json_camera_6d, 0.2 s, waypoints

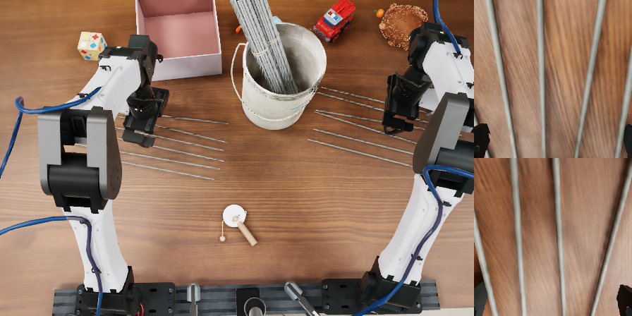R 365 -101 954, -4 41 91, -26 87 -41, 91. L -200 -70 940, -1 42 91, 20 -89 41, 91. Camera 894, 1 -31 -95
{"right": {"position": [0.365, -0.101, 0.954], "rotation": [0.964, 0.255, -0.076, -0.263, 0.875, -0.406], "gripper": 0.091}, "left": {"position": [-0.200, -0.070, 0.940], "rotation": [-0.979, -0.188, 0.078, 0.203, -0.890, 0.409], "gripper": 0.091}}

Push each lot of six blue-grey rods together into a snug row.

{"right": {"position": [0.360, -0.080, 0.949], "rotation": [0.964, 0.255, -0.075, -0.262, 0.863, -0.432], "gripper": 0.092}, "left": {"position": [-0.203, -0.050, 0.934], "rotation": [-0.979, -0.193, 0.058, 0.199, -0.877, 0.437], "gripper": 0.092}}
